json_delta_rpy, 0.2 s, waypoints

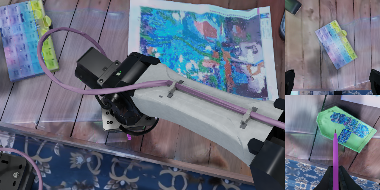R 159 25 67, 0 0 -100, 33 -94 0, 6. L 276 353 317, 45 -1 -89, 1 -100 2, 90. Camera -5 5 717, 34 0 -94, 21 -97 8

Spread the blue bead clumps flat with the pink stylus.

{"right": {"position": {"x": -1.2, "y": -1.2, "z": -1.8}, "rotation": {"roll": -0.2, "pitch": 0.3, "yaw": 0.2}, "grip": 0.00}, "left": {"position": {"x": 0.0, "y": -0.1, "z": 0.1}}}
